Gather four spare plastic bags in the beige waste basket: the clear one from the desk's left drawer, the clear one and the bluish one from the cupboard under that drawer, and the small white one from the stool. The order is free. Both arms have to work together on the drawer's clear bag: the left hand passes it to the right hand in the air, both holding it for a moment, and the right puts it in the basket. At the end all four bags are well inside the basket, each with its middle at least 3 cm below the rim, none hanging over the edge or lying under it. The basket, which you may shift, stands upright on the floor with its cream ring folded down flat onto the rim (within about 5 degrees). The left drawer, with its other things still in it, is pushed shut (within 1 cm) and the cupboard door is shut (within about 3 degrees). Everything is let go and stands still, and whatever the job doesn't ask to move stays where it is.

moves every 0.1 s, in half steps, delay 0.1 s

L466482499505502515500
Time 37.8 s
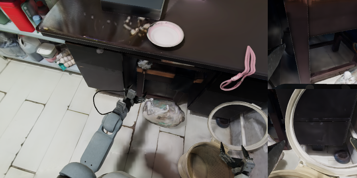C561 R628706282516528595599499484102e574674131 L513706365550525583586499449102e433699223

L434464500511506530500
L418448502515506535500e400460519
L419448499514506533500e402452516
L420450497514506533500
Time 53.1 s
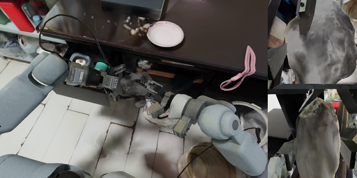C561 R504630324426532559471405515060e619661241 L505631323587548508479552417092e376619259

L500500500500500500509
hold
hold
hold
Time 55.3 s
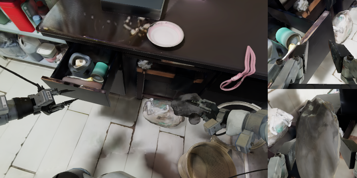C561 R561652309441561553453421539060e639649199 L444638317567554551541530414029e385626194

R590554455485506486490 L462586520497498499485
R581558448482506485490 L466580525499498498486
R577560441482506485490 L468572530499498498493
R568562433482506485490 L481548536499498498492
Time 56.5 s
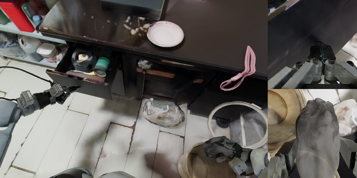C561 R601690267475593528438462569060e636612159 L438661344564541565559528425000e381634205

R537570413480506486490 L518508557510474475500e513560506
R518544445487502492490 L521504558513474476500
R501516478 L520506557513474476500
R497502497 L522506556512476474500
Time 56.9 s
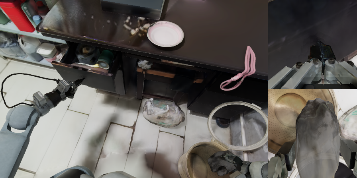C561 R606699257481596521438472573060e634604155 L441662356554524580577523441000e383645207

L522508556512476474500
L520508557511476477500
L522508556511476477500
L523506558513476476500e525572546
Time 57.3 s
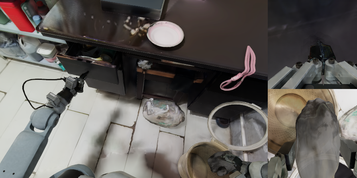C561 R606699257481596520438472573060e634604155 L443663367543510590589514456000e386655212

L523508558512476474500e533578550
L520508557509480478500
L519508555507484485500
L514506546504490492500
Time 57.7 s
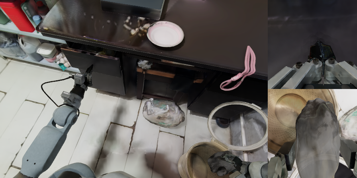C561 R606699257482596520438472573060e634604155 L447664378528497596596502472000e391667221

L510506535
L506502530
L504502530
L502502518
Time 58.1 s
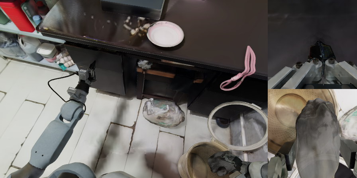C561 R606699257482596520438473573060e634604155 L449664386525495597597500475000e392672229

L499502509
L517528471494492500500
L537552436487484500500
L564568422482484498500
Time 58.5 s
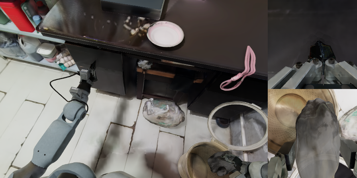C561 R606699257482596520438473573060e634604155 L450668383520498598598500480000e394674229

L566568430482482498500e549546465
L574572450482480498500e567564491
L578576468482478496500
L582578481482478498500
